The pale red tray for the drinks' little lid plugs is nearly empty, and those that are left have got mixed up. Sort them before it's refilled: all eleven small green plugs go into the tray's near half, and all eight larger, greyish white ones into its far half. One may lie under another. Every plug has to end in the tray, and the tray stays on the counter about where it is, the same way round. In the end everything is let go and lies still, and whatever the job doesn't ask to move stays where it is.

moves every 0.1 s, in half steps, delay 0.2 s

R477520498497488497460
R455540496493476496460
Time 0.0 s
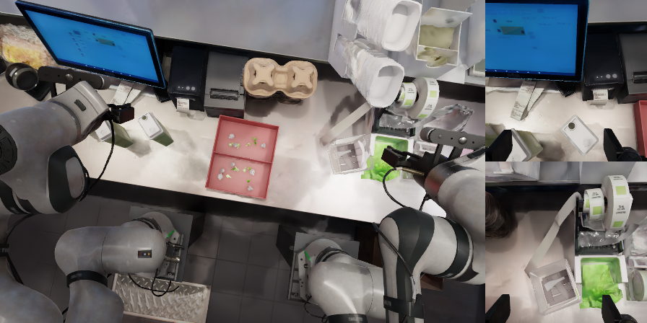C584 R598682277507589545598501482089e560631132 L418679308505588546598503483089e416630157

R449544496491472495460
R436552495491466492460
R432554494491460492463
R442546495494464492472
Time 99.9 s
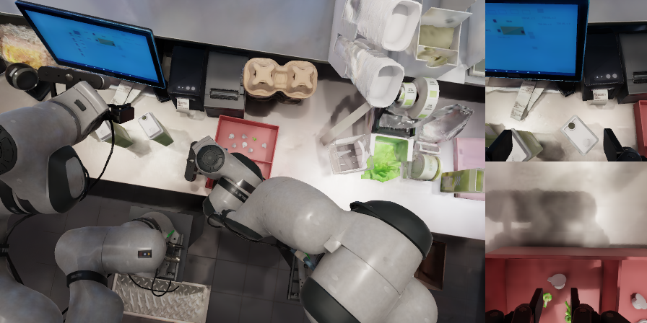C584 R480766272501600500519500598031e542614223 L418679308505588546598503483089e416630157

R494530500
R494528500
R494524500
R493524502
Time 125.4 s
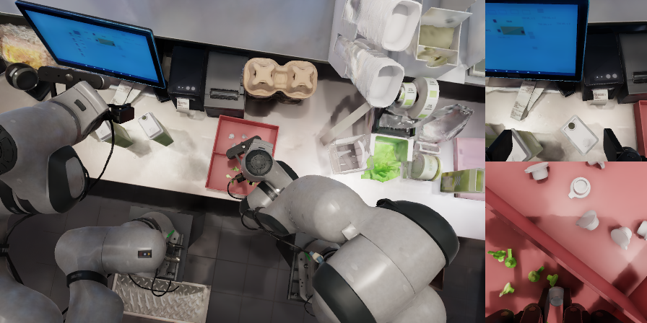C584 R508774270500600500590500544017e548612225 L418679308505588546598503483089e416630157

R503500494
R501500496
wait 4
R500466500500498500490
R500432500500496500490
R502424504501480501490
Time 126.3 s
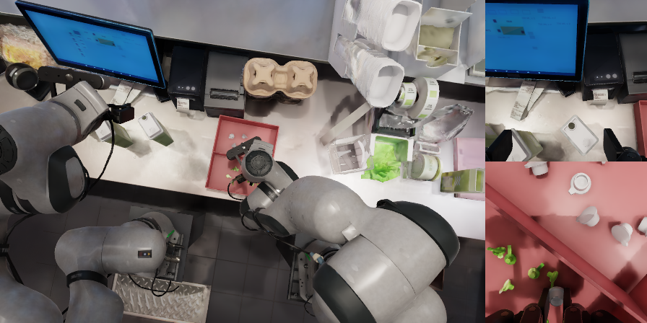C584 R508774270500600500590500545017e549611223 L418679308505588546598503483089e416630157

R505428510504464501490
R510444512504454501490
R513458515501448501490
R513468521500446500490
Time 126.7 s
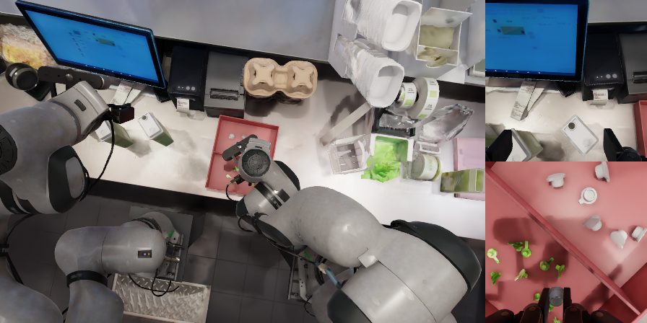C584 R506765270501600501585499553017e552608216 L418679308505588546598503483089e416630157

R509472528500446500490
R507476534501446501490
R501480540500444503490
R500484544500444503490
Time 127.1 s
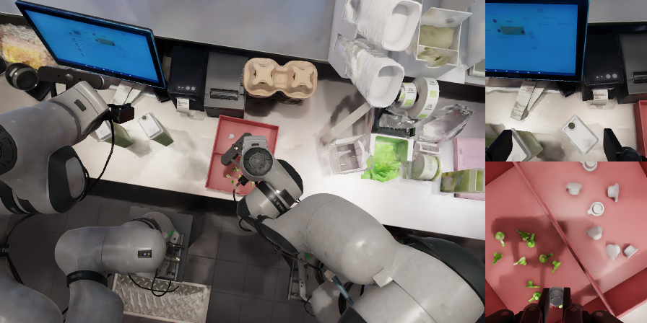C584 R508759273501600503565497576017e555606211 L418679308505588546598503483089e416630157

R499488548500444503490
R499490551500444503490
R499494551500444503490
R497498552500444500490
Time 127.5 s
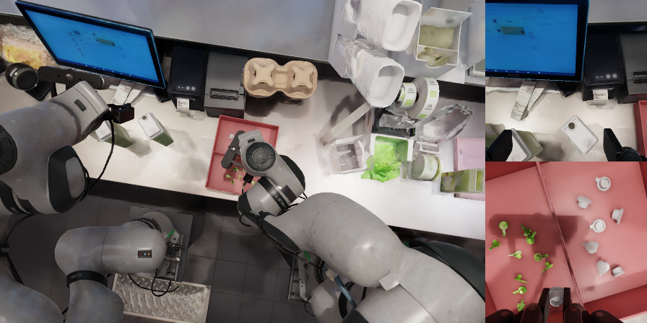C584 R509757277501600505545496589017e556606210 L418679308505588546598503483089e416630157

R497504555500444500490
R497510555500444500490
R497514558500444500490
R499520559500442500490
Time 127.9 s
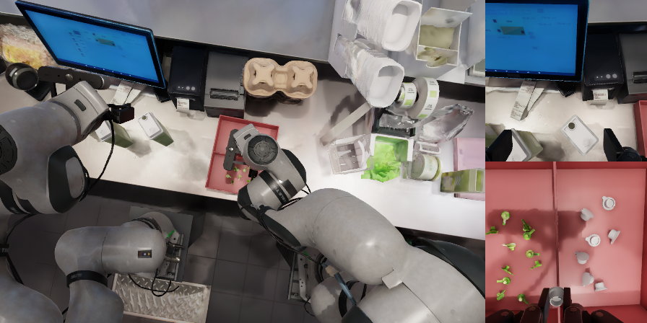C584 R509755282500600506520494598017e557606211 L418679308505588546598503483089e416630157

R500522561500442500490
R499526562501442501490
R498528561501442501490
R496532560501442501490
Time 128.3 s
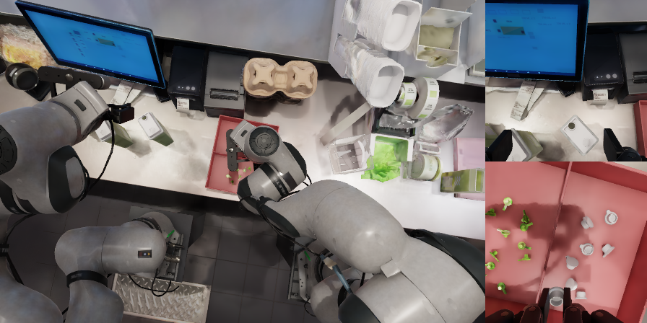C584 R510755287499600506493494600017e556607214 L418679308505588546598503483089e416630157

R493536560503442503490
R489542556504442504490
R489546553504442504490
R487552546503442506490
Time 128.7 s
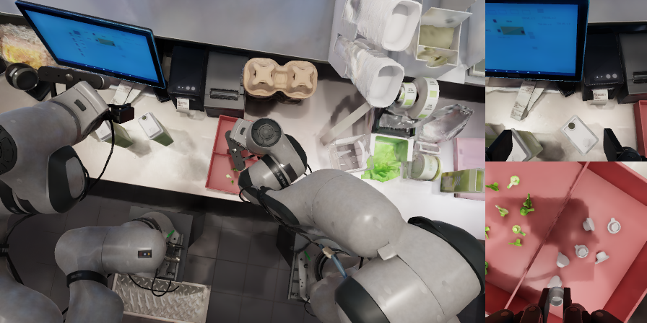C584 R511757292499600506463494593017e556609220 L418679308505588546598503483089e416630157

R487554540503442506490
R485556536503456506490
R485554533503470506490
R485550530503480506490
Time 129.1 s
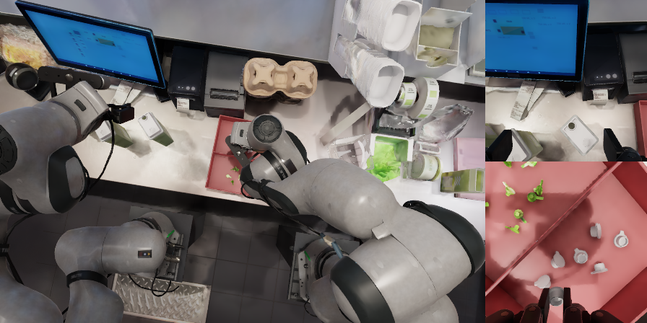C584 R511762295498600506442494581017e555611225 L418679308505588546598503483089e416630157

R487544529503486506490
R490540529503488506490
R492538529503490506490
R492538529503490506490
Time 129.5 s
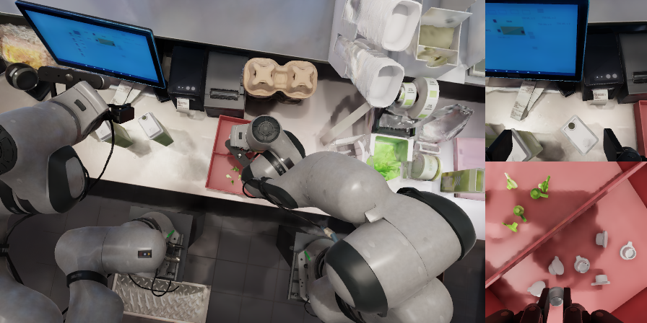C584 R510767295497600505435494576017e554613230 L418679308505588546598503483089e416630157

R492538529503492506490
R492532526503492506490
R492526526503494506490
R491522524503494506490
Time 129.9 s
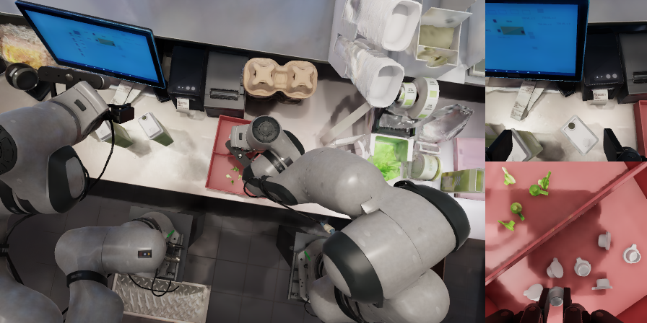C584 R510770296497600505434494575017e554615233 L418679308505588546598503483089e416630157

R492518526503494506490
R494518524503494506490
R494518524503494506490
R495518520
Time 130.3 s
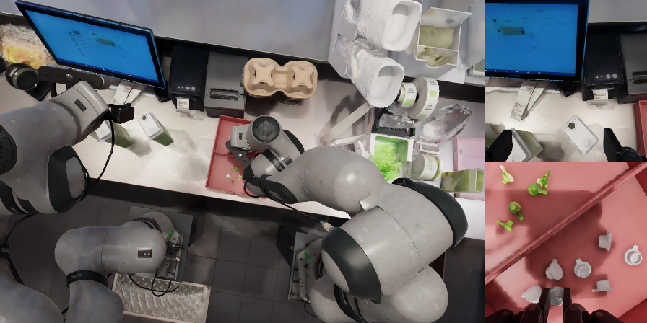C584 R509770296496600506433493574017e554616234 L418679308505588546598503483089e416630157

R498514514
R499508507
hold
hold
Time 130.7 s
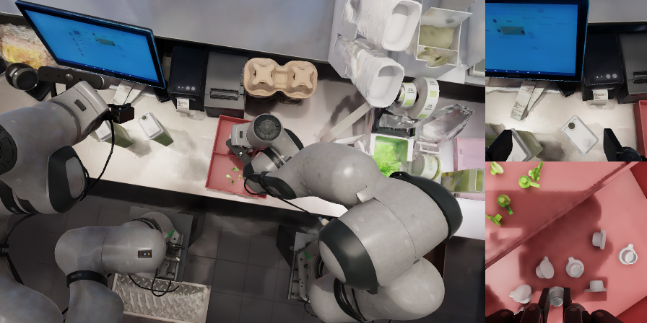C584 R509773299494600506432491573017e553617236 L418679308505588546598503483089e416630157

R500494497
R500494497
R500494497
R500494497
R500494497
R500494497
R500494497
R503496497
R503498497
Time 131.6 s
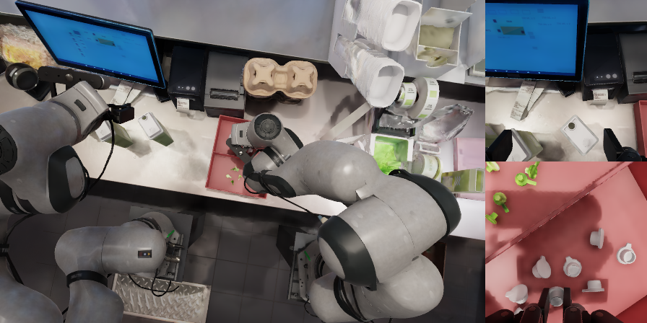C584 R508773299494600507431491572017e553618237 L418679308505588546598503483089e416630157

R503498494
R503500494
R503500494
R503500494499502499515
R503498494499502499515
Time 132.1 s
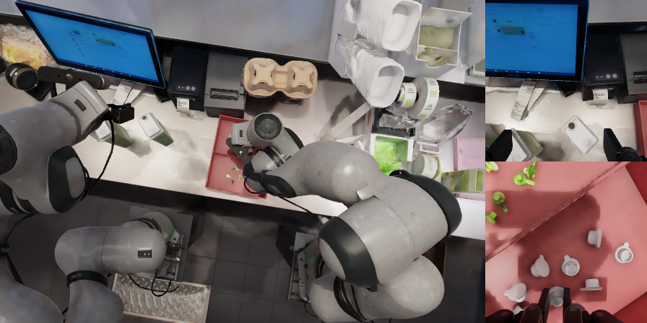C584 R508773299493600507432491572017e553617237 L418679308505588546598503483089e416630157

R503480494499502499515
R504464493499502499507
R504428490
R507398484498500496500
